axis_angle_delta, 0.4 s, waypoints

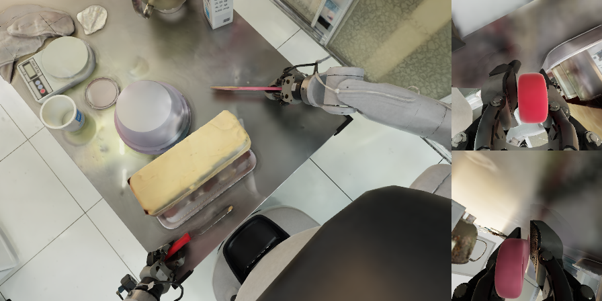R 401 -346 27, 64 14 -76, -64 64 -42, 9. L 255 165 32, 30 -62 -73, 90 -8 43, 18. Camera 229 -2 796, 16 -15 -98, -68 -74 0

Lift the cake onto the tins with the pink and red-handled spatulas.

right position: 0.1 -0.1 -0.4; rotation: 0.11 -0.64 -0.76 0.3; gripper: 0.0
left position: -0.1 0.1 -0.6; rotation: 0.38 0.74 -0.56 0.5; gripper: 0.0
